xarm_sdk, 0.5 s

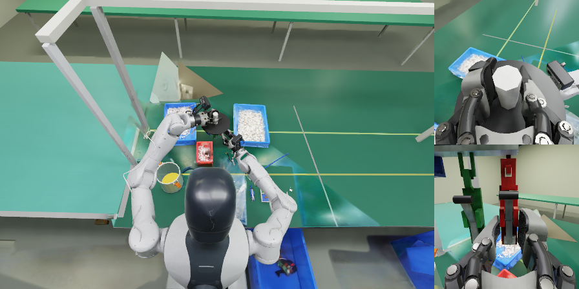R 620 -69 439, 67 64 39, 69 -73 0, 24. L 608 -36 593, 41 -89 -21, -91 -42 0, 27. Camera -108 -20 1408, 55 -1 -84, 2 -100 2
right.set_servo_cartesian([620.3, -68.6, 439.3, 0.6, -67.4, -137.2])
right.set_gripper_position(170)
left.set_servo_cartesian([608.1, -35.7, 593.2, -180.0, -78.0, -65.1])
left.set_gripper_position(187)

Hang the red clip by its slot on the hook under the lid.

right.set_servo_cartesian([620.3, -68.6, 439.0, 0.4, -67.3, -137.0])
right.set_gripper_position(266)
left.set_servo_cartesian([608.1, -35.6, 593.0, -180.2, -78.1, -64.9])
left.set_gripper_position(0)
